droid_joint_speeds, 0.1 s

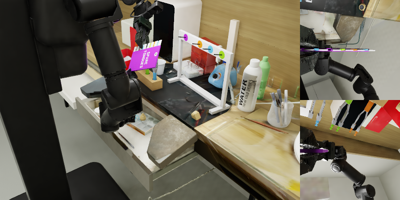R joints -8 -26 85 -74 72 65 -73, 262 -10 150, 54 62 57, -79 13 60, 7. L joints -86 42 -93 -96 74 44 -61, 335 -2 246, -50 -70 -50, -78 12 62, 9. Camera -380 -1075 737, 49 70 -52, 81 -58 -1

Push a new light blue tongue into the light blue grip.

[0.00, 0.00, 0.00, 0.00, 0.00, 0.00, 0.00, 1.00, 0.00, 0.00, 0.00, 0.00, 0.00, 0.00, 0.00, 0.93]
